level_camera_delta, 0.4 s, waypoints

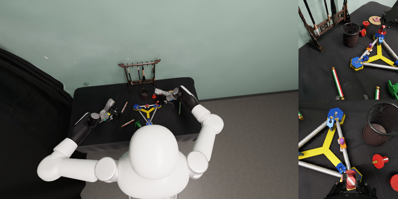R 56 1181 547, -62 78 8, 17 3 98, 17. L -286 1115 434, 48 70 53, 74 0 -67, 52. Camera 1267, -2 90 44, 100 2 0

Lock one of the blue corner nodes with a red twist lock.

R503513504503499499483 L500500500500500500501
